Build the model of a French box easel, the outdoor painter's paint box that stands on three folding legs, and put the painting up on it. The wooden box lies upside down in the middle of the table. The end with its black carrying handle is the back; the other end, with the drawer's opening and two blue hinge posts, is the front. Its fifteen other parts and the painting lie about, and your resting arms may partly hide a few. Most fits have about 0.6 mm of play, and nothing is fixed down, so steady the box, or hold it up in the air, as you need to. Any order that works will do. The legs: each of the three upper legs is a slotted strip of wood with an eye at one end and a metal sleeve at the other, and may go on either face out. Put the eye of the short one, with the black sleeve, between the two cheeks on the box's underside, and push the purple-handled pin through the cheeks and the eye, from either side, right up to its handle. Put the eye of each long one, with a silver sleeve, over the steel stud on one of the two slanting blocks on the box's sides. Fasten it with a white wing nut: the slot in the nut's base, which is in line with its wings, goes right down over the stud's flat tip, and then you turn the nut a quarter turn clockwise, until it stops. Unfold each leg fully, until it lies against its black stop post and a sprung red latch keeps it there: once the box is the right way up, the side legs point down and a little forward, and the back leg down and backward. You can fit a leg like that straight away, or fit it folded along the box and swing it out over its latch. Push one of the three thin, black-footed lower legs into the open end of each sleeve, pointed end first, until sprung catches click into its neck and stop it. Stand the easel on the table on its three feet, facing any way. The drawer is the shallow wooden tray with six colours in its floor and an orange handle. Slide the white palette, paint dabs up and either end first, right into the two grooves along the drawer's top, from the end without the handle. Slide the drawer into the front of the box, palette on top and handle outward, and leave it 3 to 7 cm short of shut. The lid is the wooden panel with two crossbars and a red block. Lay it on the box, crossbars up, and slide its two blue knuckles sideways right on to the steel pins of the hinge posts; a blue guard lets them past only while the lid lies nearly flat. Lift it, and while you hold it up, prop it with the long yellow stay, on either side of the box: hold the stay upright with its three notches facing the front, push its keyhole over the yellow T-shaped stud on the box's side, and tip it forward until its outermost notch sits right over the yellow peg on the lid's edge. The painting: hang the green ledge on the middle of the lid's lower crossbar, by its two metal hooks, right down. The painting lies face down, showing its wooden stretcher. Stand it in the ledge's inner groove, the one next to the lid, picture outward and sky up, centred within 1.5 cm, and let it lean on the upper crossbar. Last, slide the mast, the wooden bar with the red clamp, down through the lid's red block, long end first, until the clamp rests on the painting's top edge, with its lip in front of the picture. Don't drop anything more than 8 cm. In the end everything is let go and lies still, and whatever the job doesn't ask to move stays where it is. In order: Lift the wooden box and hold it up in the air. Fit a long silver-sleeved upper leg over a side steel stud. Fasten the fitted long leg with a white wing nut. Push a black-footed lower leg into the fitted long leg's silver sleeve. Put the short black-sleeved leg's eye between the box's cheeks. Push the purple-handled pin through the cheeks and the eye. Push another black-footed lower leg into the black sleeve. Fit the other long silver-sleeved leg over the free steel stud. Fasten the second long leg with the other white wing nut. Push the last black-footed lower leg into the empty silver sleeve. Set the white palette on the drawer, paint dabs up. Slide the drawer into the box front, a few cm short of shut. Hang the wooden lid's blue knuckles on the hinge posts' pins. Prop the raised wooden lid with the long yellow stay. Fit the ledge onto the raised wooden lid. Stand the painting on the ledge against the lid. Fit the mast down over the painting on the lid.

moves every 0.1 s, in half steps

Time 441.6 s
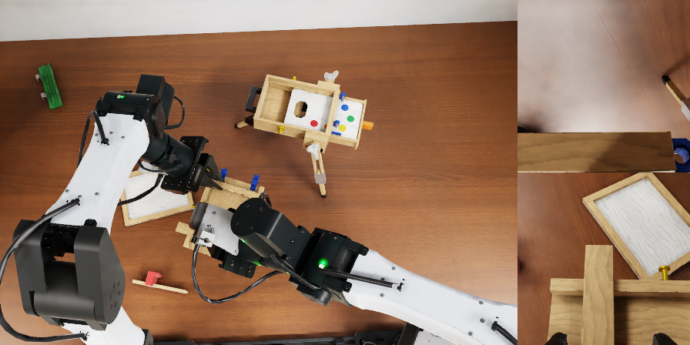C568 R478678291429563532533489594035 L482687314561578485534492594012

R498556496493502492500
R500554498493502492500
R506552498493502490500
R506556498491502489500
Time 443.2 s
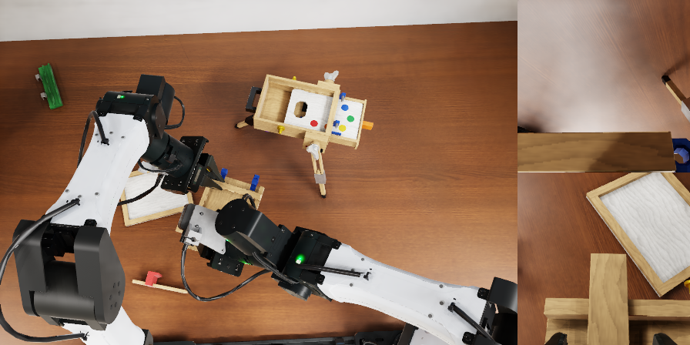C568 R473686292430565530532491594035 L482687314561578485534492594012

R512524497496502494500
R508514499
R506510500
R506508500
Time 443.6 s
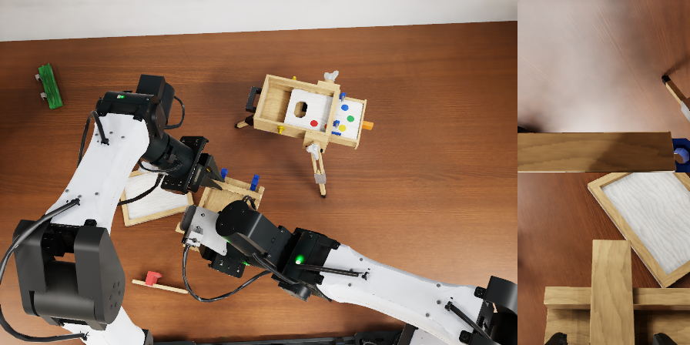C568 R474688292431566530533491594035 L482687314561578485534492594012

R504506500
R504506500
R504506500
R504506500
R504506500
R504506500
R504506500
R504504500
R504504500
R502504500
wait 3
R502502500500500500465
R500502500500500500465
R500502498500500500484
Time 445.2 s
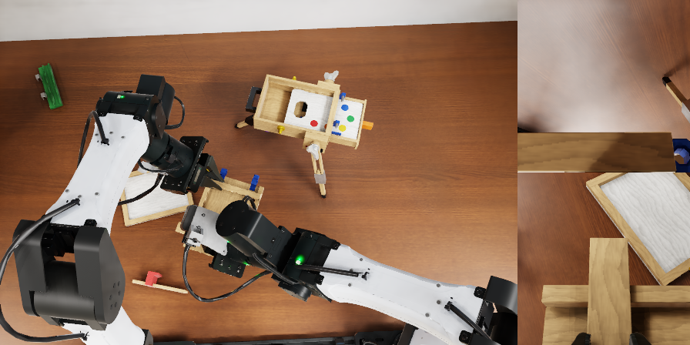C568 R474688292431566530533491594017 L482687314561578485534492594012

R500502498500500500484
R502502498500500500484
hold
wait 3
L502500500500500500514
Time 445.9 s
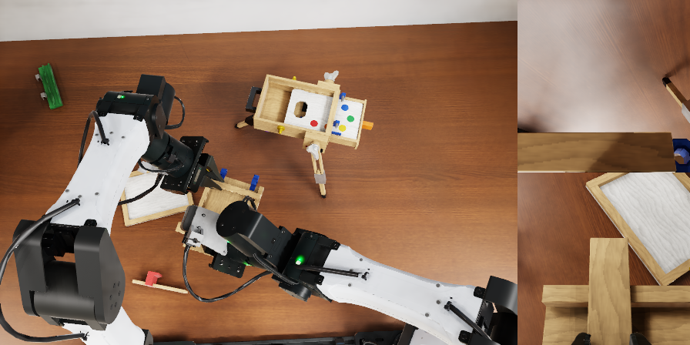C568 R474688292431566530533491594017 L482687314560578485534492594013

L502500500500500498514
L502500500500500498512
R481468509505500510490
R479464512507498512490
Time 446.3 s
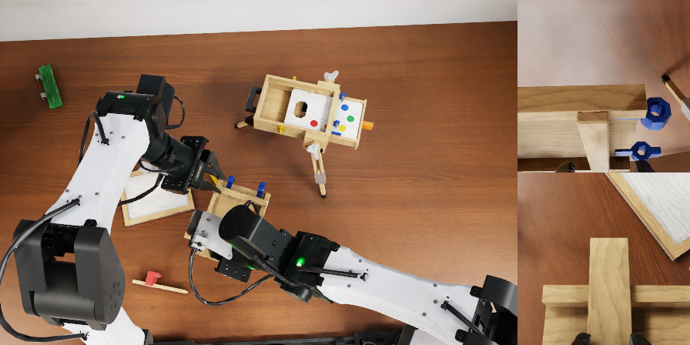C568 R477693290435570529533493594017 L483687314561578485534492594025

R481464511507498510490
R483468509507498508490 L480480504
R486474507504498506490 L463458509
R492484505 L451440518
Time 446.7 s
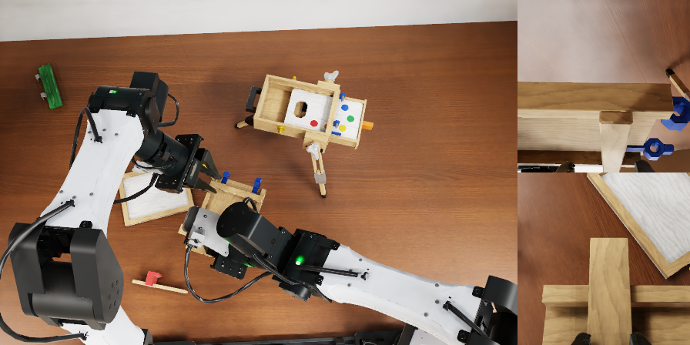C568 R475689291432567530533492594017 L480682313561577484533494594025

R496492502 L448440526508502501500
R498496500 L465470519506504502500
L481498515
L490516507
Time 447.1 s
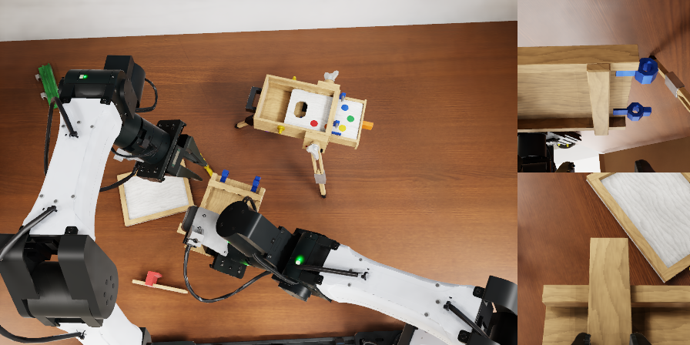C568 R474689291432567530533491594017 L475675316562577487532490594025

L490516505
L490514505
L490514505
L492512505
